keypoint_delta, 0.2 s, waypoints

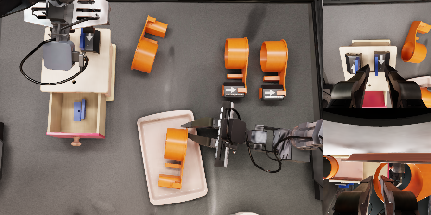R 69 787 70, -95 27 15, -15 1 -99, 11. L -159 658 270, 1 100 1, 100 -1 -3, 27. Camera 833, 2 99 16, 100 -2 0

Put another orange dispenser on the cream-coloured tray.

R505505501503501515498502485 L501500500503499499494499499
